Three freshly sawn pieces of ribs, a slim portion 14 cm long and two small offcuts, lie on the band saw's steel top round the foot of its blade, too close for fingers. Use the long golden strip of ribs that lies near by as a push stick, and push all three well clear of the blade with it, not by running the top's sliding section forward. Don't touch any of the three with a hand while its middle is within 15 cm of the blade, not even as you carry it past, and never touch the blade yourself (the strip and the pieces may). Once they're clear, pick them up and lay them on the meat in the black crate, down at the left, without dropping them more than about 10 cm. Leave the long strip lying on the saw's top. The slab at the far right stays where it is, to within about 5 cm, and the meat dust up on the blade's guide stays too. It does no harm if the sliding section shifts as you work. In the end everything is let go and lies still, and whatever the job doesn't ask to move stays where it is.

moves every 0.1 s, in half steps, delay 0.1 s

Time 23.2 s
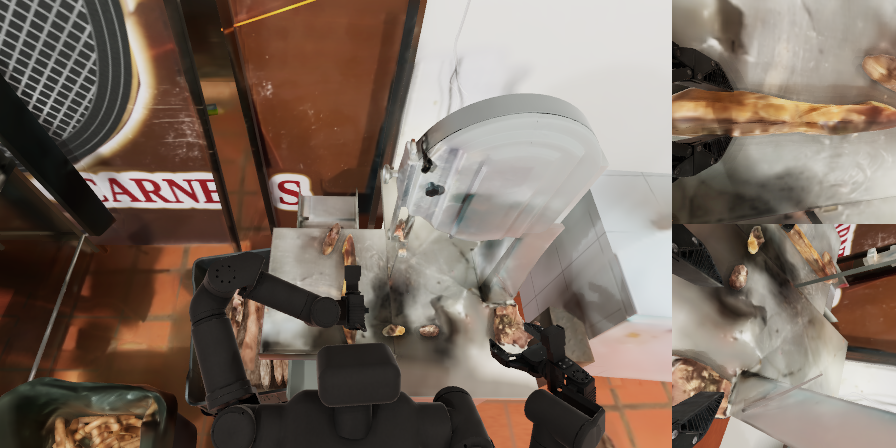C557 R619768342469560574591498540108e608774237 L514805368499593537600501501050e435713345

L506506499502504497490
L504504498
L502504497e504494501
L502504497e507494501
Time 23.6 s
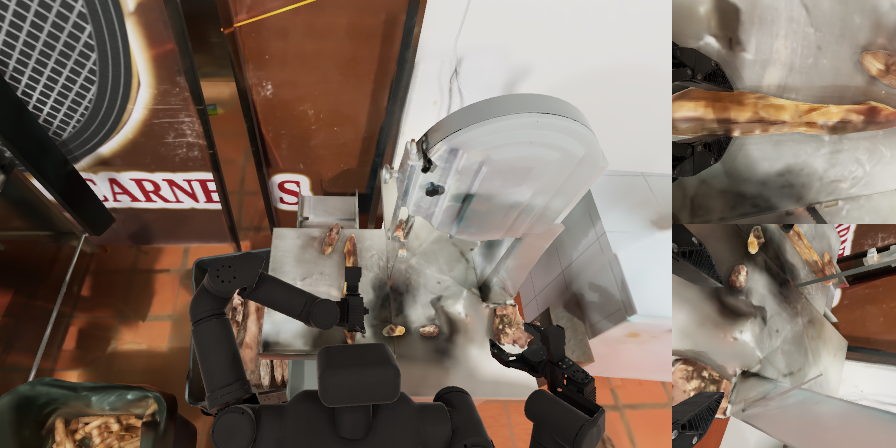C557 R619768342469560574591498540108e608774237 L514805368500592538600500500050e435713345

L502504497
L502502497
L502502497
L502502497
L502502497
L502502497
L502502497
L502502497
L502502497
L502502497
L502502497499502502525
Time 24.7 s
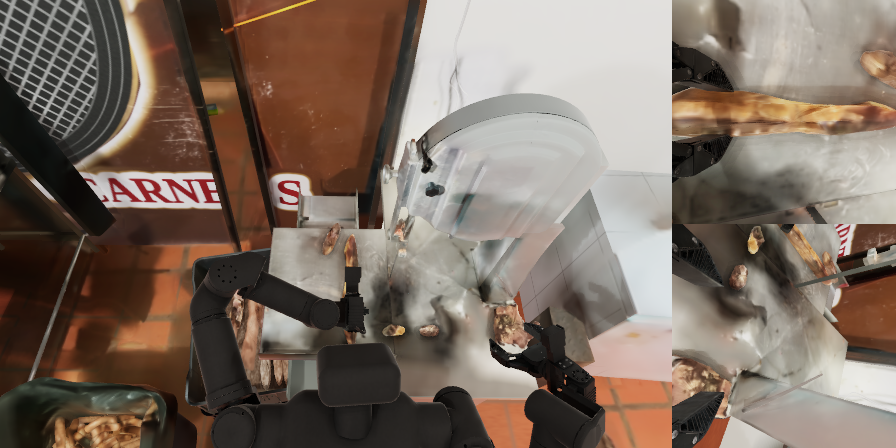C557 R619768342469560574591498540108e608774237 L514805368500592538600500500050e435713345

L502502497499502502525
L500502497500500500521
L497500500500498500509
hold
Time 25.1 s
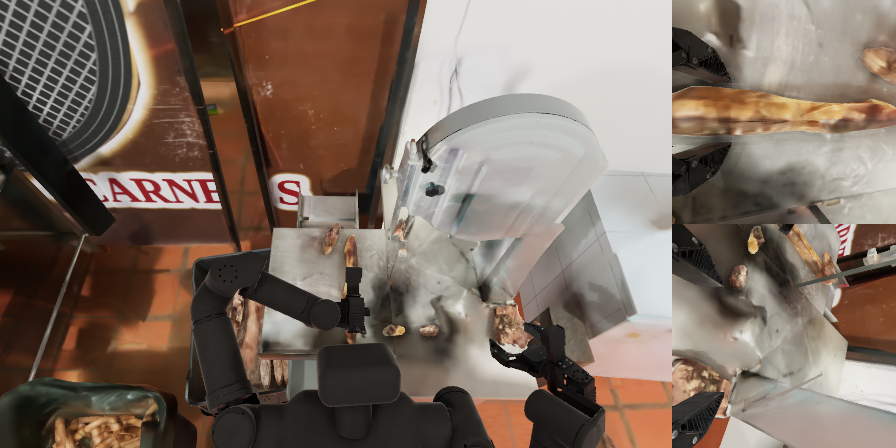C557 R619768342469560574591498540108e608774237 L515806368500593538600500499073e436713345

hold
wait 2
L500488500
L500476500
L500470503
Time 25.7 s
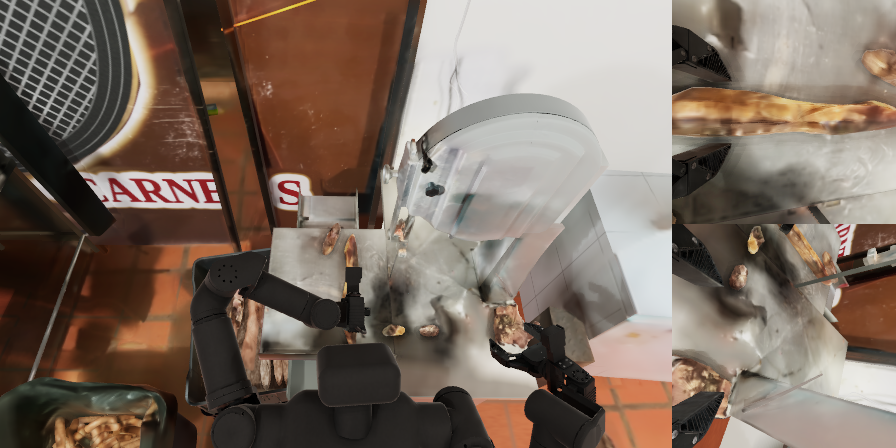C557 R619768342469560574591498540108e608774237 L515804368500593537600500500073e435712345

L500470503
L499470502500502500492
L499470504503502500492
L497470510503502500494
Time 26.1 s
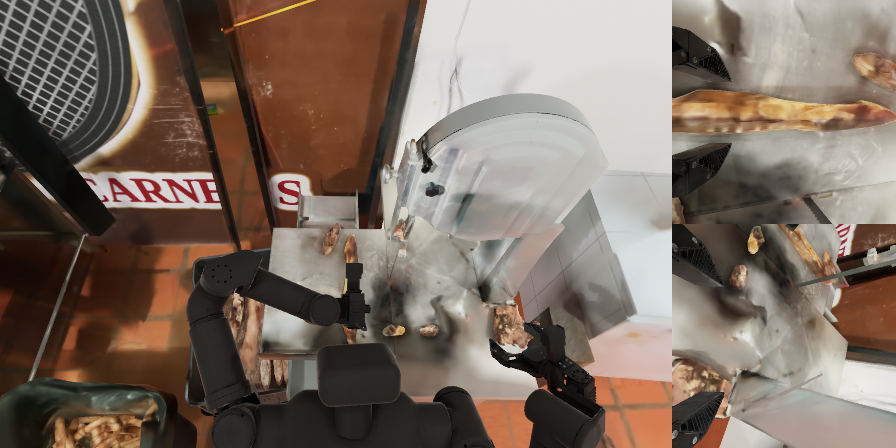C557 R619768342469560574591498540108e608774237 L515798368500593538600500499068e434709344

L497472510
L495472516503502500500
L495474516503504500500
L496484512
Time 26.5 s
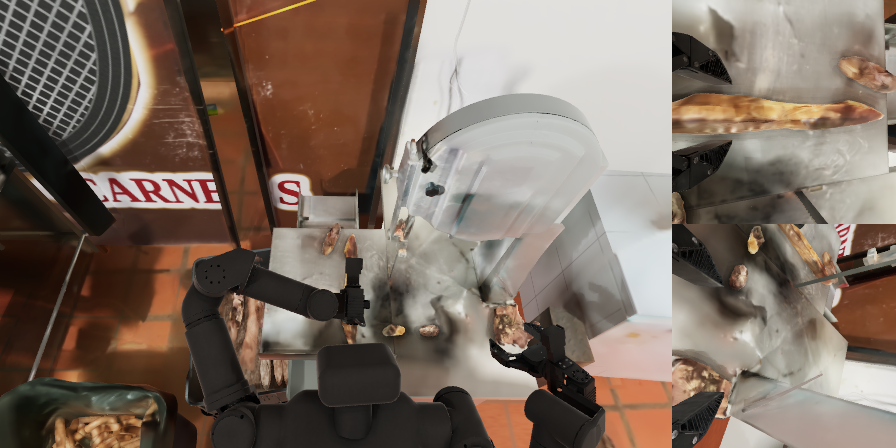C557 R619768342469560574591498540108e608774237 L514793370501592539600500496066e432706343

L499492507
hold
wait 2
L502500507501502498500e500500500
L508502529504504498500e502498501
